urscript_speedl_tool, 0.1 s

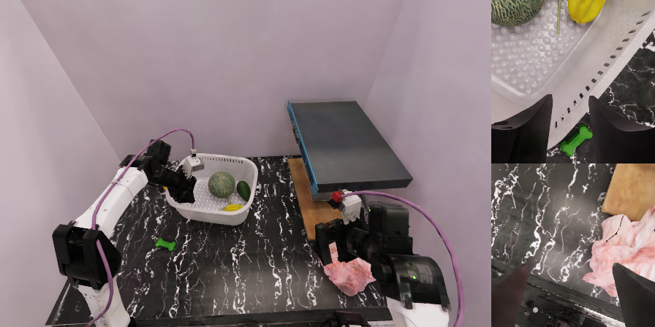R 205 583 262, -33 67 67, 92 7 38, 86. L -215 667 476, 59 77 24, 48 -10 -87, 36. Camera 856, -2 73 69, 100 3 0

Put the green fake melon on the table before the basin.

speedl(in_tool([0.000, 0.000, 0.000, 0.00, 0.00, 0.00]), a=5) # right
rq_move(0) # right
speedl(in_tool([0.050, -0.063, 0.071, -0.21, 0.16, 0.39]), a=5) # left
rq_move(170) # left
